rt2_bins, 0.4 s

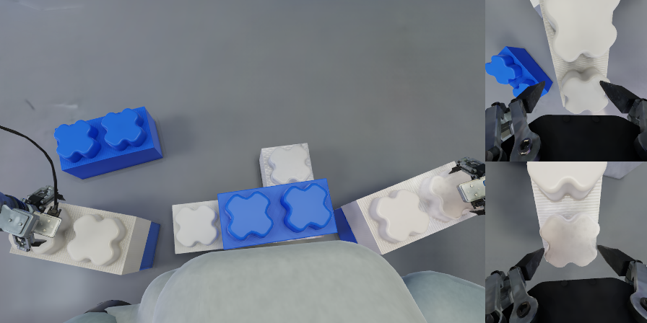R 193 -538 366, -1 1 -100, 96 28 0, 101. L 216 464 379, 1 -1 -100, -92 40 -1, 100. Camera 109 18 1205, 25 -2 -97, -9 -100 0

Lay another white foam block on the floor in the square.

0 128 128 128 128 128 128 0 122 166 120 128 128 150 0
